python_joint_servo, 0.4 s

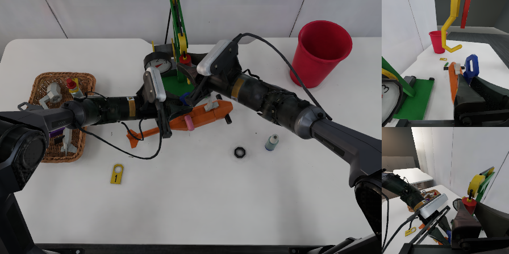R joints 26 97 -58 -50 -34 35, 405 -12 309, 60 77 -20, 79 -61 2, 25. L joints -19 118 -61 76 -54 -38, 372 -5 177, 24 -91 -35, -97 -26 2, 17. Camera -8 -24 853, 43 1 -90, -1 -100 -2
right.servo_j([0.446, 1.696, -1.010, -0.873, -0.585, 0.618])
right.gripper.move(0.025)
left.servo_j([-0.331, 2.060, -1.057, 1.328, -0.938, -0.672])
left.gripper.move(0.017)

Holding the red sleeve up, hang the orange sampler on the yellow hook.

right.servo_j([0.446, 1.696, -1.010, -0.872, -0.585, 0.618])
right.gripper.move(0.000)
left.servo_j([-0.327, 2.037, -1.071, 1.316, -0.993, -0.674])
left.gripper.move(0.000)
